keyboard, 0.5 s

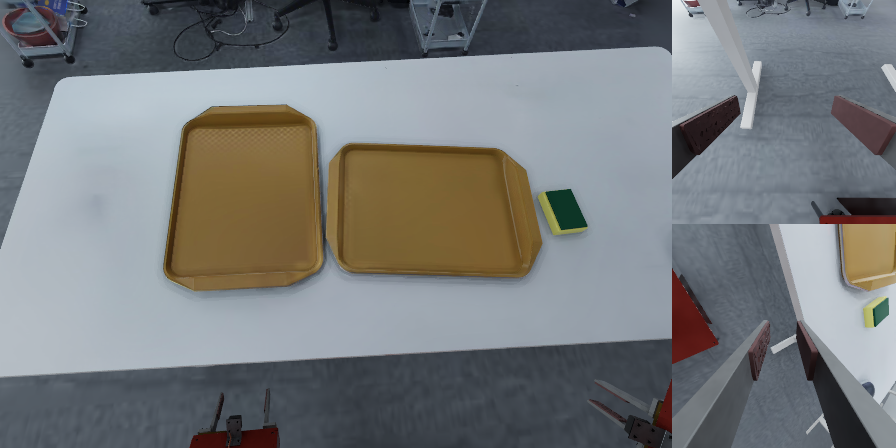R 447 622 3, -12 86 50, 26 -46 85, 26. L -163 900 -1, -5 66 75, 100 -2 8, 94. Base. Camera 711, 4 90 43, 100 -4 0

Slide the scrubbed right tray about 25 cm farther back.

R> r25 L> r25
